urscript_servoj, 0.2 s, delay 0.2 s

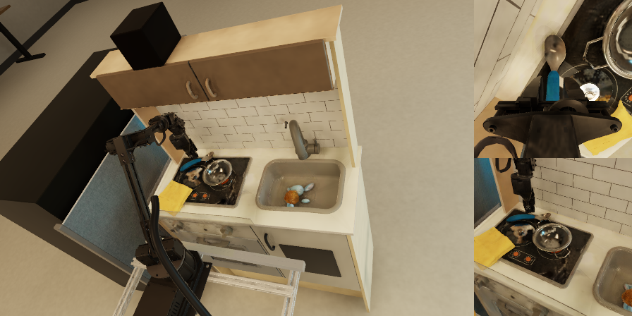R joints 21 41 -12 2 59 -105, 390 145 123, 0 1 -100, -84 -55 -1, 27. Camera -192 -502 840, 55 46 -70, 30 -89 -35
servoj([0.3579, 0.7095, -0.2011, 0.0357, 1.0283, -1.8243])
rq_move(132)

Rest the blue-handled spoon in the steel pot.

servoj([0.3659, 0.7553, -0.1777, 0.0378, 0.9542, -1.8256])
rq_move(127)
